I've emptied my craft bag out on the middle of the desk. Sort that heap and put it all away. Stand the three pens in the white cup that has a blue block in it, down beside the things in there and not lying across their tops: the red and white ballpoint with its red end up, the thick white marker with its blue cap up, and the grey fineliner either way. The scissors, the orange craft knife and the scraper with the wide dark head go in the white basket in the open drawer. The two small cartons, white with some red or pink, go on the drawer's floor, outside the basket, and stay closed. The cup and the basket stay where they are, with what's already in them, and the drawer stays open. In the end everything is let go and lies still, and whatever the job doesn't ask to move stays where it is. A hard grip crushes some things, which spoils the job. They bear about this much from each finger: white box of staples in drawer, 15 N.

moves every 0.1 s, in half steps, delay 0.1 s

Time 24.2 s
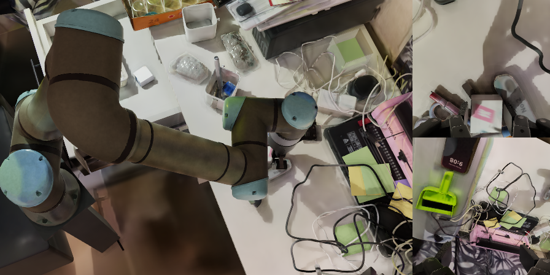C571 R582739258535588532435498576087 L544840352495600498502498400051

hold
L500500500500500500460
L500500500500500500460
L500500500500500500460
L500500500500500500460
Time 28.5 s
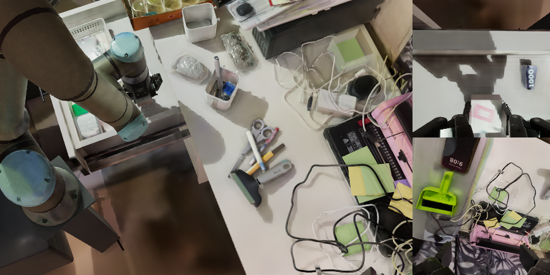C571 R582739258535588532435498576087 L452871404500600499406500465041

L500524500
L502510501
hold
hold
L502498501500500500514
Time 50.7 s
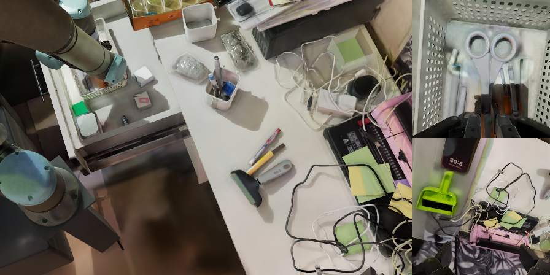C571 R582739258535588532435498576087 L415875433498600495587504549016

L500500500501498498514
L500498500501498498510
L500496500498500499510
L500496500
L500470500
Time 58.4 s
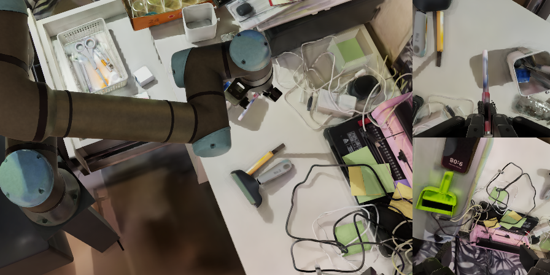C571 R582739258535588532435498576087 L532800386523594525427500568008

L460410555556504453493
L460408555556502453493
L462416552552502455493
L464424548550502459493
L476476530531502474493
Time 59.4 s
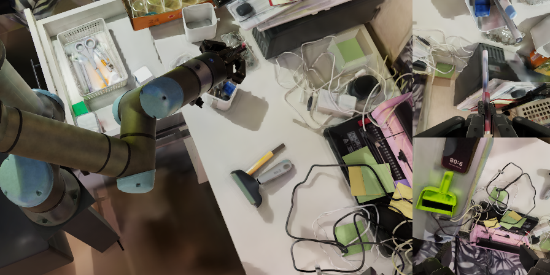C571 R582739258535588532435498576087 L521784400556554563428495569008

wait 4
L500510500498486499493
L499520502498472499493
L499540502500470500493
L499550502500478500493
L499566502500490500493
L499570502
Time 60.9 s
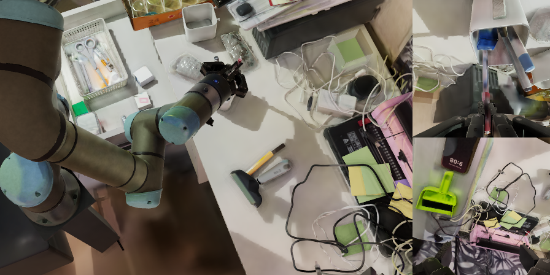C571 R582739258535588532435498576087 L520809401545554571417496555008

L500550493508500505493
L501536491511500505493
L503532492509500504493
L502520494506500502493
L501510498
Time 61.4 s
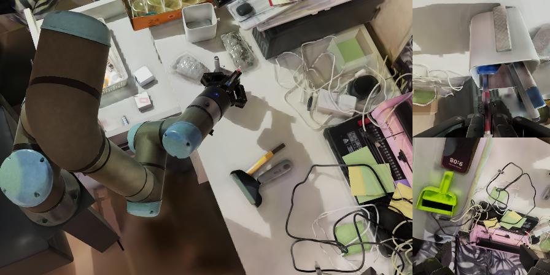C571 R582739258535588532435498576087 L521817399543550575417490555008

hold
hold
hold
L500500500501500503522
L500498500501500503522
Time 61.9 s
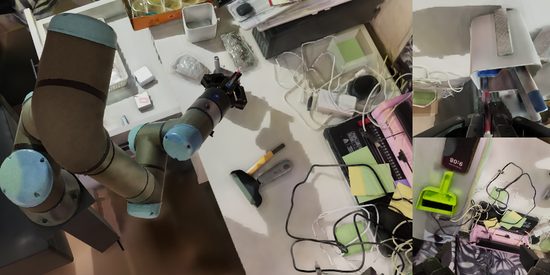C571 R582739258535588532435498576087 L521818399543550575417490555008

L501496498499500502522
L501496498500500500511
L503472495
L504450493
L517452459481504514500
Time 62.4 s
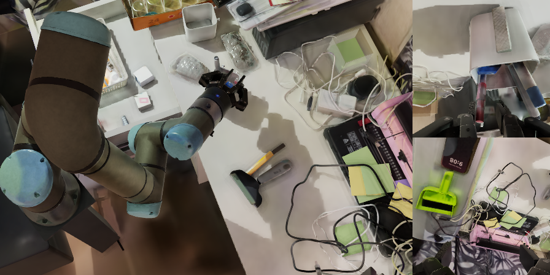C571 R582739258535588532435498576087 L521813399543550575417489555030

L527476425466506528500
L536506392450510541500
L537528386448512545500
L538540382443514544500
L537540383444514543500
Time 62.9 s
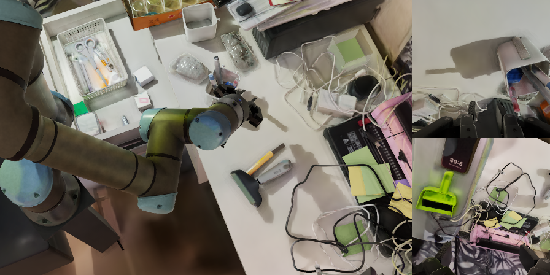C571 R582739258535588532435498576087 L528815377527583548425487565030

L535542382442514542500
L535542382442516542500
L533546393446514536500
L529548402451514533500
L515556443471508519500
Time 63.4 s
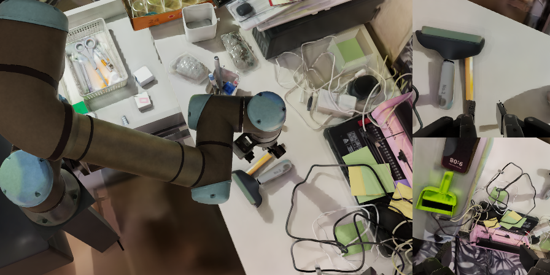C571 R582739258535588532435498576087 L536825351502600504436498577030

L505558477487504509500
L497540501
L499518502
hold
hold
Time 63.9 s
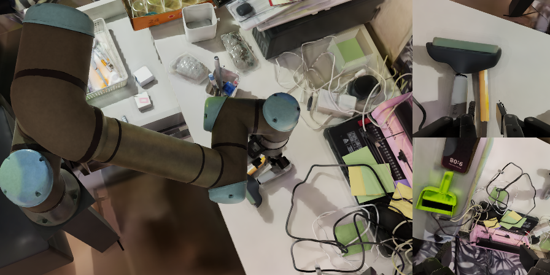C571 R582739258535588532435498576087 L537832348498600499438500578030

hold
L500522500
L498544499
L498552499499498502500
L498544499
L498536499
L498534499
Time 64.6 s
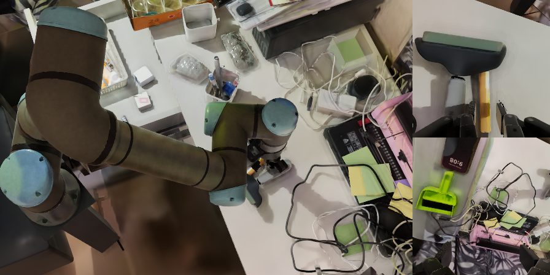C571 R582739258535588532435498576087 L537841348498600498437500578030

L498522499
L501510498
hold
hold
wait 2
L500500500500500500471
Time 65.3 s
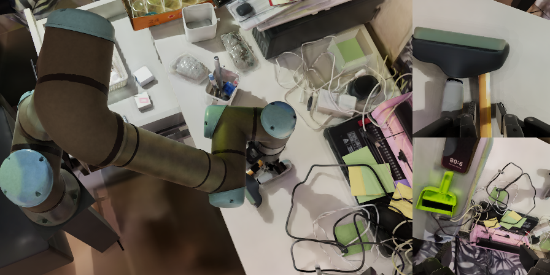C571 R582739258535588532435498576087 L537844348498600498437500578030

L500500500500500500471
L500500500500500500472
L500500500500500500486
L500500500500500500486
L500500500500500500486
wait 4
L515486517
L531470537
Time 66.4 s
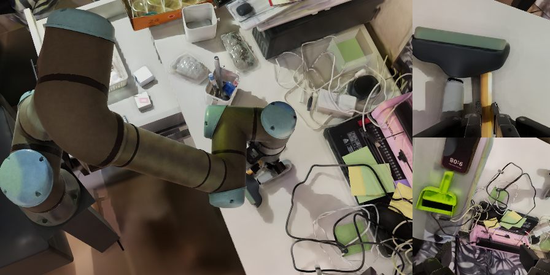C571 R582739258535588532435498576087 L537843348498600498437500578014

L502438537500496500490
L462418523500490500490
L404438517500480500490
L373478523500472500490
L352508527500468500490
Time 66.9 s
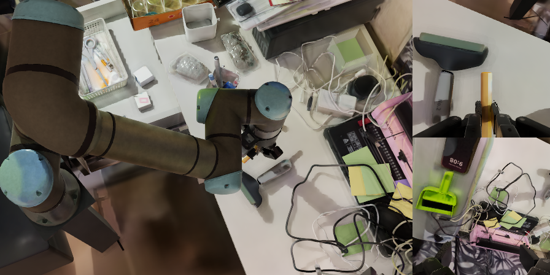C571 R582739258535588532435498576087 L526832355498600498429500570014

L357508527501468498490
L358508528501468498490
L358508528503468499490
L359508535503468499490
L360510541501468498490
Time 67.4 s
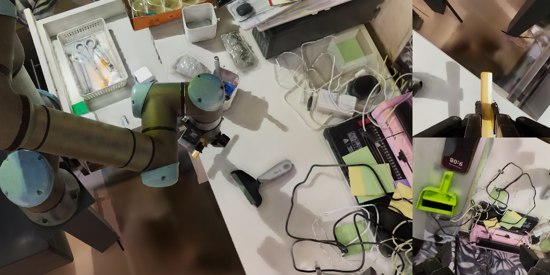C571 R582739258535588532435498576087 L493834361498600499413499550014

L364510553501466498490
L368510558500466500490
L374510571500466500490
L377510578500466500490
L383510589501466498490
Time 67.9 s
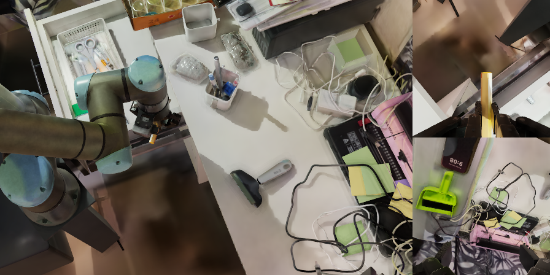C571 R582739258535588532435498576087 L462837375499600498403499525014

L389510595501466498490
L397510605501466498490
L402512608502468501490
L411510616502468501490
L412510619502468501490
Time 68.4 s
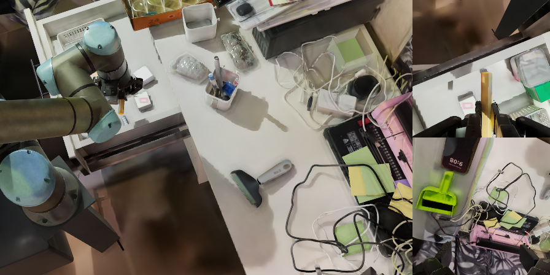C571 R582739258535588532435498576087 L439839399499600499400499499014

L413510620501468498490
L414510619501470498490
L419522615501470498490
L425532606500472500490
L450566570500482500490
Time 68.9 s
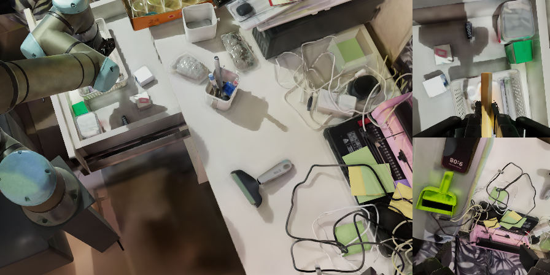C571 R582739258535588532435498576087 L420843426500600499403500474014

L473588538500490500490
L493592507
L494576501
L498542499
L498518499
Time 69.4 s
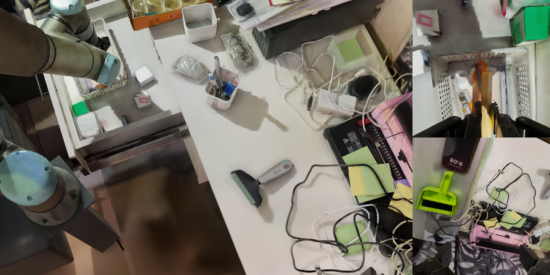C571 R582739258535588532435498576087 L417861430500600499405500470014

hold
hold
L500520500
L498540499
L498560499
L498564499
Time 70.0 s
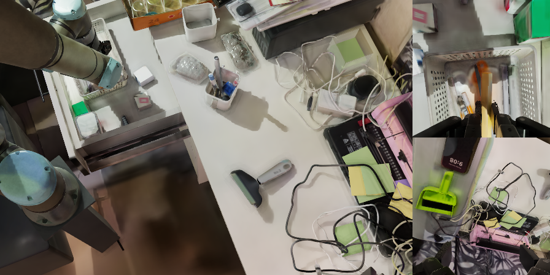C571 R582739258535588532435498576087 L417866430500600499405500470014

L498554499
L500542500
L499520502
L499508502
hold
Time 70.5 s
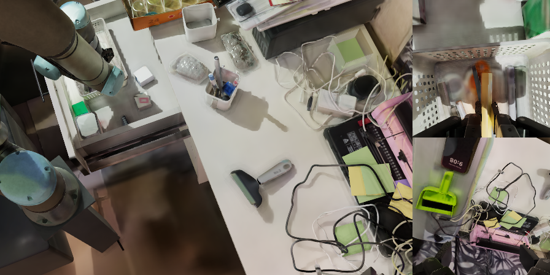C571 R582739258535588532435498576087 L416875430500600499405500470014

hold
hold
L500498500500502500517
L500496500500502500517
L500496500500500500517
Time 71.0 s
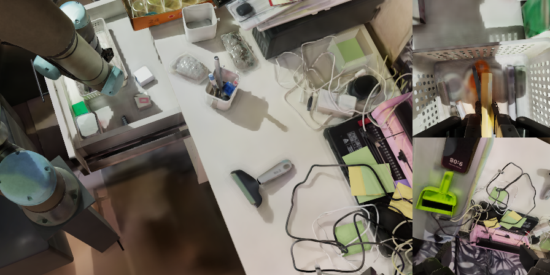C571 R582739258535588532435498576087 L416874430500600500404500471023

L500496500500500500508
L502470497
L503444495
L531426463500512500500
L557428434500522500500
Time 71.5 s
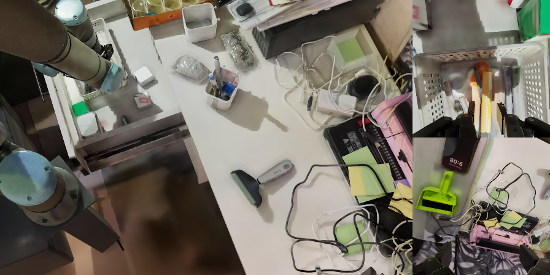C571 R582739258535588532435498576087 L418866429500600500404500472031

L583440404500532500500
L589454398500534500500
L595464390500536500500
L595462392500536500500
L595462392500536500500
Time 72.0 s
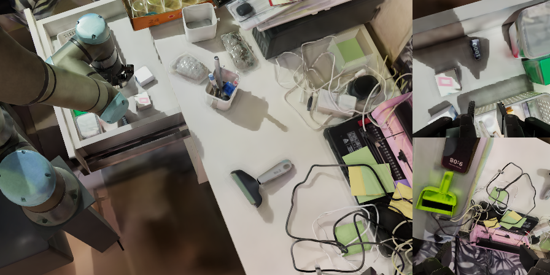C571 R582739258535588532435498576087 L438855405500600500400500498031

L597462393500536500500
L599462394500536500500
L601462398500536500500
L605462403500536500500
L610462406500536500500
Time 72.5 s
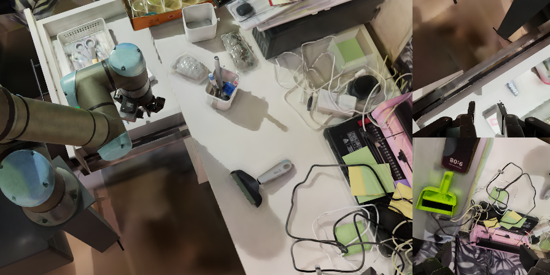C571 R582739258535588532435498576087 L461846382500600500404500527031

L614462411500536500500
L615462412500536500500
L617462418502536501500
L620462420502536501500
L623462427502536501500
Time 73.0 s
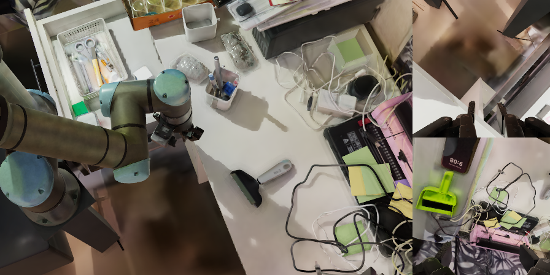C571 R582739258535588532435498576087 L488837362500600500415500553031

L624462430500536500500
L626464433500538500500
L628464434499538502500
L629464433499536502500
L628464434500536500500
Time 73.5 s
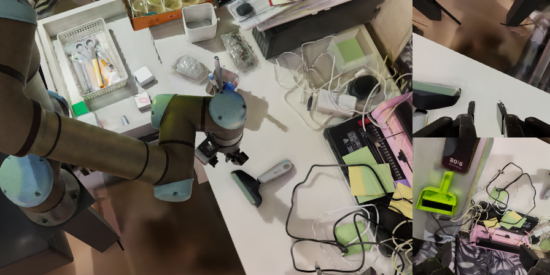C571 R582739258535588532435498576087 L518828347500600500434500575031

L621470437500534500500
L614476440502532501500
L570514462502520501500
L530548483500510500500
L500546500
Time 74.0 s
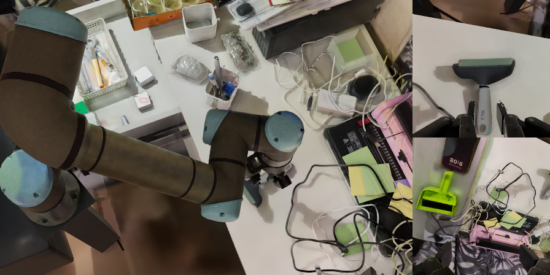C571 R582739258535588532435498576087 L538827336500600500450500587031

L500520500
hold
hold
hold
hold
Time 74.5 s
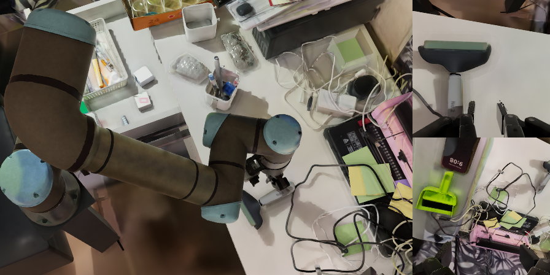C571 R582739258535588532435498576087 L538829336500600500451500587031

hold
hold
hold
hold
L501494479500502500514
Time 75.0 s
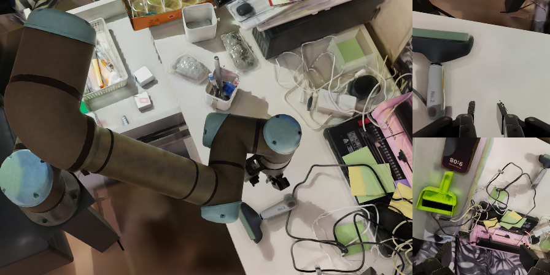C571 R582739258535588532435498576087 L538829336500600500451500587031

L502488456500502500514
L505478425500506500513
L505472411502506501500
L505482411502508501500
L504496419
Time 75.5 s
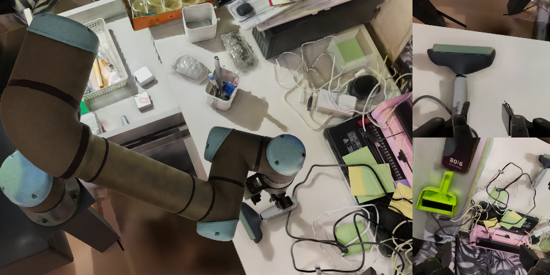C571 R582739258535588532435498576087 L539826320500600500454500589045

L503522454
L503540481
L502532501
L499514502
hold
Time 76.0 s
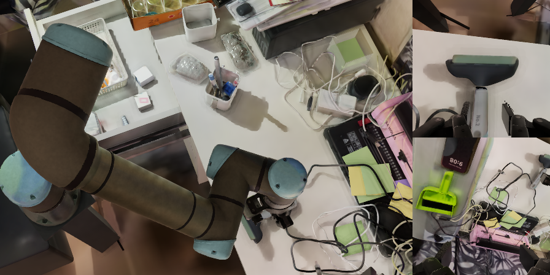C571 R582739258535588532435498576087 L540831314500600500455500589045

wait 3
L502518494498508499500
L501538487498514499500
L500548486500512500500
L499544490502506501500
L499536497
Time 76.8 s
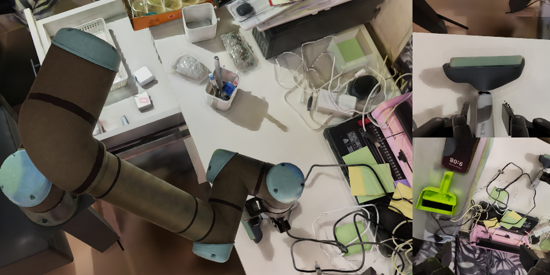C571 R582739258535588532435498576087 L540838313500600500461500592045

L498536499
L498522499
L500512500
hold
hold
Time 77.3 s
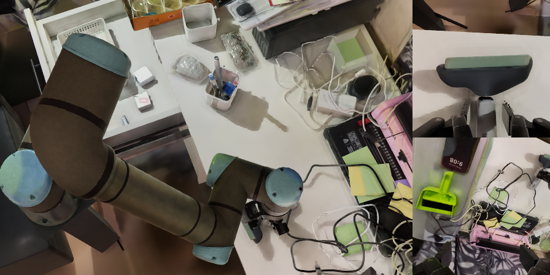C571 R582739258535588532435498576087 L540842313500600500461500592045

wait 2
L500500500500500500460
L500500500500500500460
L500500500500500500460
L500500500500500500472
L500500500500500500476
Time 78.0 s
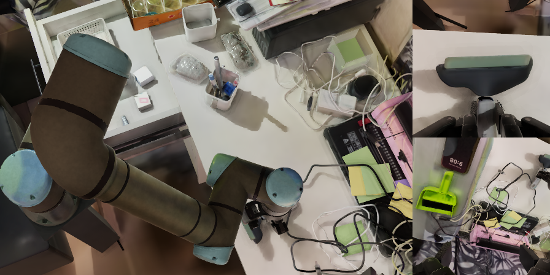C571 R582739258535588532435498576087 L540842313500600500461500592025

L500500500500500500476
L500500500500500500476
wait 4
L498470499
L497440501
L470426528498512499490
L444436557498520499490
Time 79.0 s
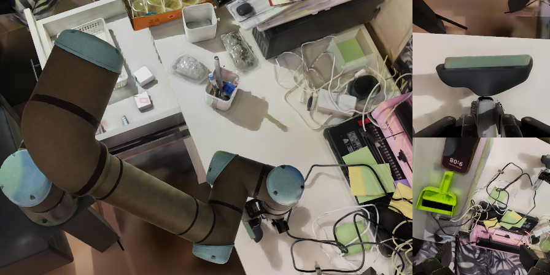C571 R582739258535588532435498576087 L539834313500600500463500593025

L412470589498530499490
L404498598500532500490
L398516603499536497490
L399514602499536497490
L399514602499536497490
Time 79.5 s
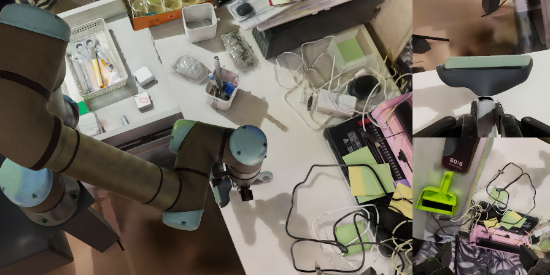C571 R582739258535588532435498576087 L517832336502600499488501599025

L400516600499536497490
L401516603499536497490
L399516602499536497490
L399516602499534497490
L399516602500534496490
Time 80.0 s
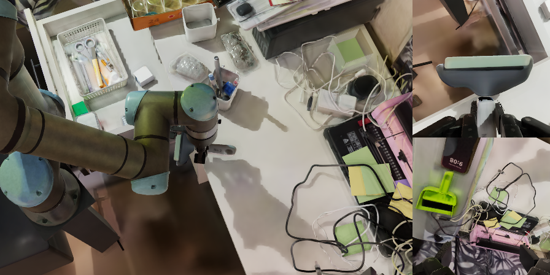C571 R582739258535588532435498576087 L494836359503600499517501599025

L401516603500536496490
L399516602502536497490
L399516602501536498490
L399516602501534498490
L399516602499536497490
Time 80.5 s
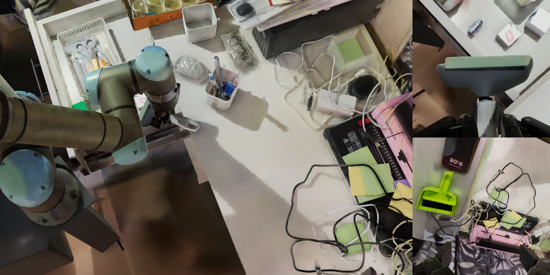C571 R582739258535588532435498576087 L471840383505600498544499590025

L399518602500536496490
L399518602500536496490
L399518602502534497490
L401516603502534497490
L401516603502536497490
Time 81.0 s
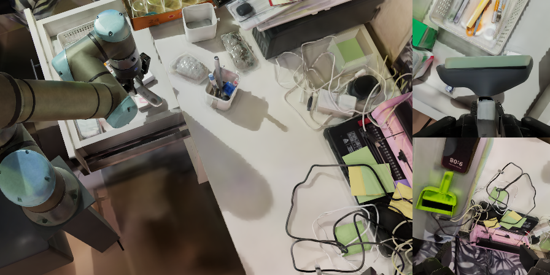C571 R582739258535588532435498576087 L447844407507600498568497574025

L400516604502536497490
L399518602502536497490
L399518602502534497490
L399518602502536497490
L406518594501532498490
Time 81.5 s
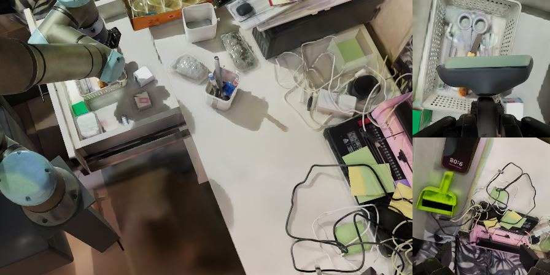C571 R582739258535588532435498576087 L424848431509600498586494551025

L412520586501530498490
L446536551498518499490
L474554522498510499490
L499540502
L499516502
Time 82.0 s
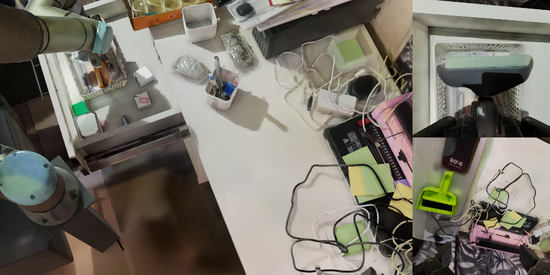C571 R582739258535588532435498576087 L413856442509599496592493539025

hold
hold
L499520497
L499542497
L498562499
L498566499
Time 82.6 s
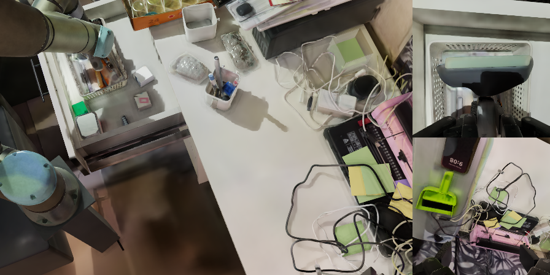C571 R582739258535588532435498576087 L413862442509599496592493539025

L498554499
L499542497
L500520500
L500510500
hold
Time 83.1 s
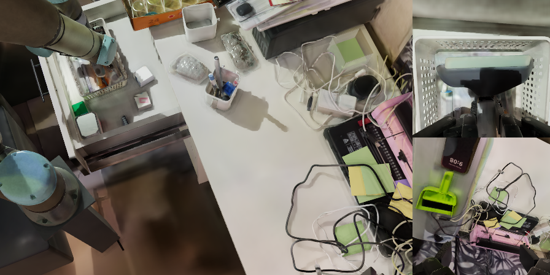C571 R582739258535588532435498576087 L413870442509599496592493539025

hold
hold
hold
hold
hold
L500500500501500498514
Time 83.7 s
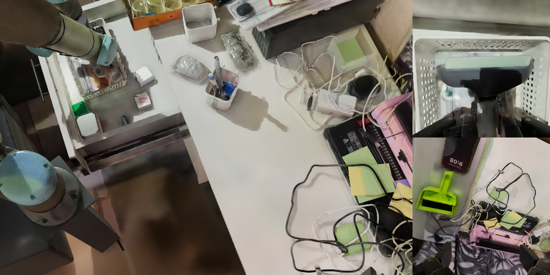C571 R582739258535588532435498576087 L413870442509599496592493539025

L500498500501500498510
L499496497500500500510
L499496497
L499470497
L500446500
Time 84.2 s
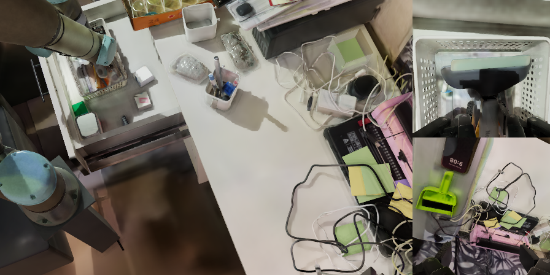C571 R582739258535588532435498576087 L413869442510599496592493539035

L500404500
L500384500
L500370500
L500376500
L500400500
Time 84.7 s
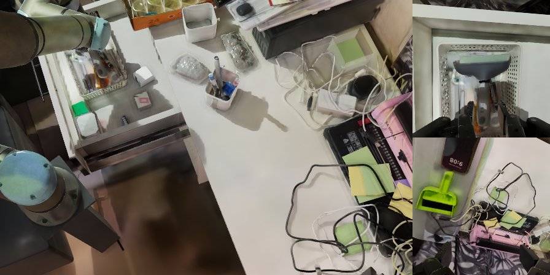C571 R582739258535588532435498576087 L413844442510599496592493539035

L500422500
L500460500
L500482500
hold
hold
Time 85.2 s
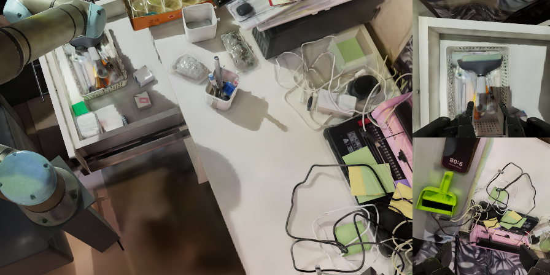C571 R582739258535588532435498576087 L413834442510599496592493539035

hold
hold
hold
hold
hold
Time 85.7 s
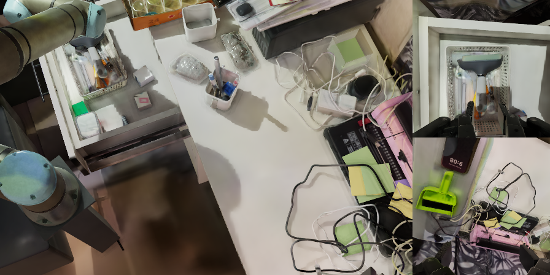C571 R582739258535588532435498576087 L413834442510599496592493539035

hold
hold
hold
hold
hold
